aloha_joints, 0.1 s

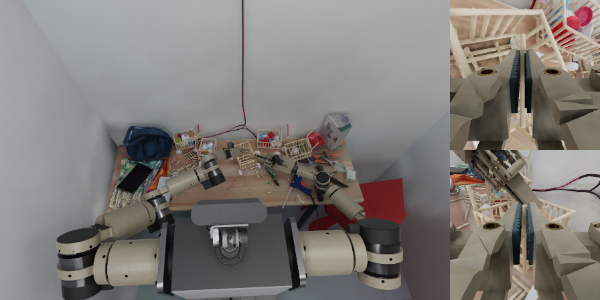R joints 124 -72 42 65 -65 27 -88, 504 -157 134, 52 82 -24, 85 -52 7, 4. L joints -127 -123 153 -43 1 46 -80, 558 -89 104, 52 -50 -69, -6 -83 56, 3. Camera -147 7 1267, 52 -1 -85, -4 -100 -2
[-2.222, -2.142, 2.667, -0.758, 0.013, 0.803, -1.400, 0.05, 2.170, -1.257, 0.736, 1.127, -1.143, 0.465, -1.529, 0.05]

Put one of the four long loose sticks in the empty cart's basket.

[-2.221, -2.143, 2.667, -0.750, 0.014, 0.797, -1.402, 0.00, 2.170, -1.257, 0.736, 1.127, -1.143, 0.465, -1.529, 0.02]
